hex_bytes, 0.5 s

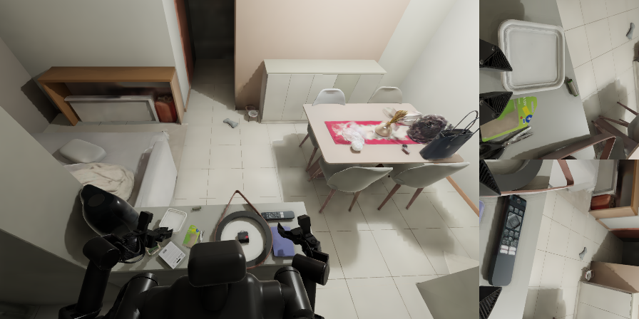R 272 1034 466, -22 57 79, 96 -2 29, 103. L -337 1047 408, 34 76 55, 92 -15 -37, 26. Camera 1149, 2 76 65, 100 -2 0

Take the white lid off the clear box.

80080080080080080000099392194A8D33457BAC98
